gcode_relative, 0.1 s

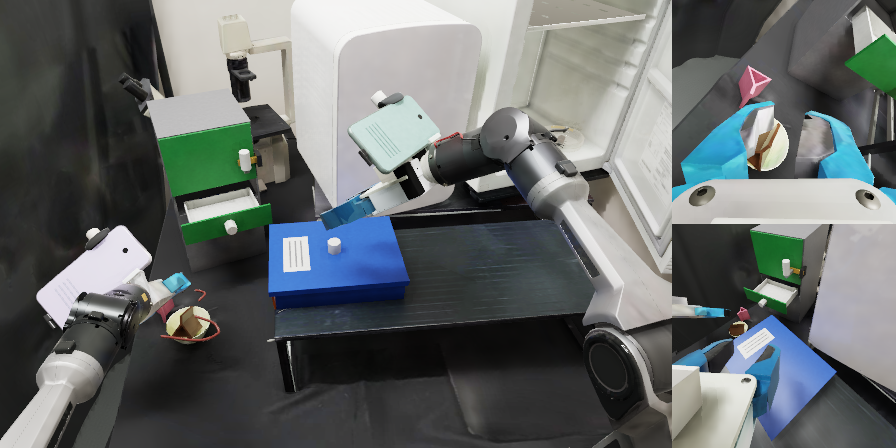R 386 -47 300, 56 58 -59, 72 -70 -1, 52. L 416 263 125, 81 3 -58, 39 -77 51, 29. Camera -219 32 744, 79 -9 -61, -12 -99 -1

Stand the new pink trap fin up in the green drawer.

T1 G91 G1 X0.0 Y0.0 Z0.0 A0.0 B0.0 C0.0 S52.5
T2 G91 G1 X1.5 Y2.8 Z-1.0 A-6.8 B1.0 C6.3 S29.7
